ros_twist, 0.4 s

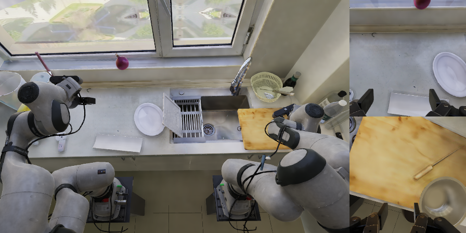R 273 -631 180, 18 -14 -97, 32 -93 19, 46. L 350 405 406, 48 -1 -88, -1 -100 0, 89. Camera -168 -44 1180, 49 1 -87, -1 -100 -2

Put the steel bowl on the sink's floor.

right_twist: {linear: {x: -0.015, y: -0.058, z: -0.053}, angular: {x: -0.08, y: 0.09, z: 0.08}}
right_gripper: {position: 0.040}
left_twist: {linear: {x: 0.000, y: 0.000, z: 0.000}, angular: {x: 0.00, y: 0.00, z: 0.00}}
left_gripper: {position: 0.089}
